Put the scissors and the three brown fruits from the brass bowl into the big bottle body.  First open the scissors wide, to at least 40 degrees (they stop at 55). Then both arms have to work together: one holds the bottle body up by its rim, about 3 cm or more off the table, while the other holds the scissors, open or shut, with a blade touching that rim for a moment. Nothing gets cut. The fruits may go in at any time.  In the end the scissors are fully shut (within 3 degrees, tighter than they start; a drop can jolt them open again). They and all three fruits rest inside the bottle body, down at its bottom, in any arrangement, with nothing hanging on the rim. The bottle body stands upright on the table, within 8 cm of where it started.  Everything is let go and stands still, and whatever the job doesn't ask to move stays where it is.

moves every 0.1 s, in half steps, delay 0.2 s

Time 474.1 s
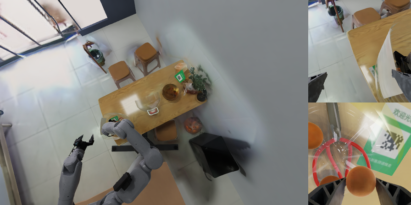C579 R402838259502597524425486565032e450714246 L361768232494573568600503506081e363716110

R503512504
R500502504
hold
hold
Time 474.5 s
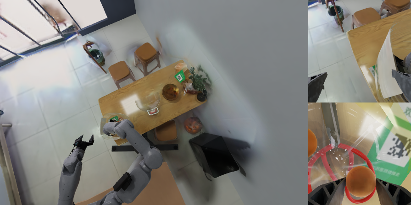C579 R403843259502597523426486565032e449719246 L361768232494573568600503506081e363716110

hold
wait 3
R500500500500500500514
R500500500500500500512
R501500498500500500510
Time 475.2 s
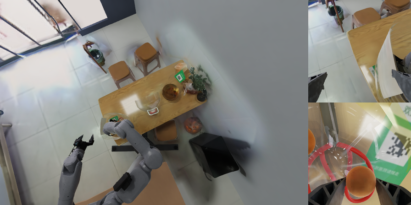C579 R403843259502597524425486565032e449719246 L361768232494573568600503506081e363716110

hold
hold
hold
R501490498
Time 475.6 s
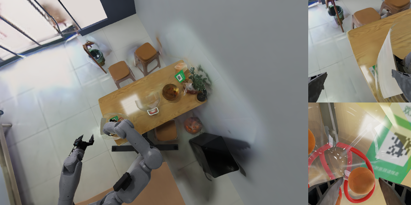C579 R402843259502597524425486565043e449719246 L361768232494573568600503506081e363716110

R501478498
R500440496
R500410491
R498382490
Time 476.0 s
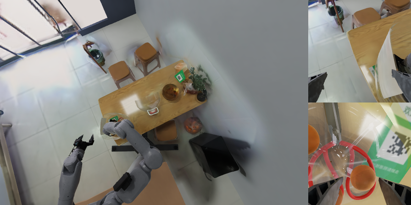C579 R403840259503597524425486565043e450716246 L361768232494573568600503506081e363716110

R499368488
R499360488
R498360490
R498360490
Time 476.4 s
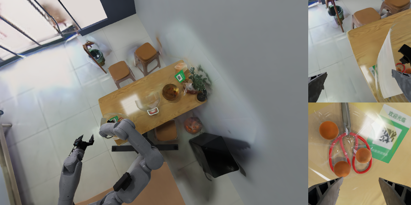C579 R405819256504597523425487565043e455699245 L361768232494573568600503506081e363716110

R499360488
R502366492498500504505
R504372497495500504505
R513390509486500506519
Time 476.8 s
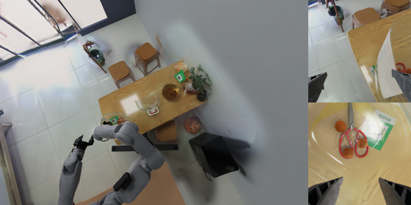C579 R406793253504597522425488565043e464682241 L361768232494573568600503506081e363716110

R520404517478500507517
R530416529475502505529
R531418532472502506520
R516450525484504505511e542504522
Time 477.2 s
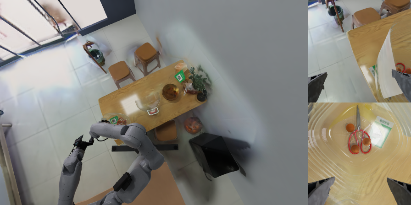C579 R410773253502599510425495565067e476672239 L361768232494573568600503506081e363716110

R503480515495504504500e519506515
hold
hold
hold
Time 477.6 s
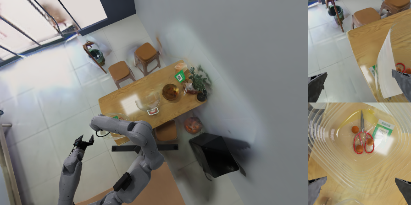C579 R413765257500600501425500567082e483671241 L361768232494573568600503506081e363716110

hold
hold
hold
hold
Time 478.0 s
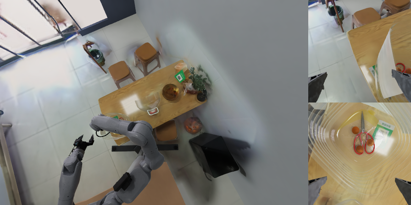C579 R413765257500600500425500567082e484672242 L361768232494573568600503506081e363716110

hold
hold
hold
hold
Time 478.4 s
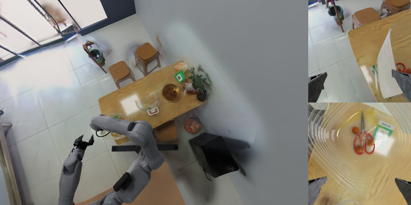C579 R413765257500600500425500567082e484672242 L361768232494573568600503506081e363716110

hold
hold
hold
hold
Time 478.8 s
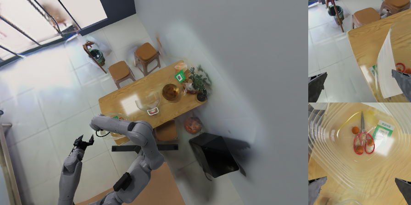C579 R413765257500600500426500567082e484672242 L361768232494573568600503506081e363716110

done
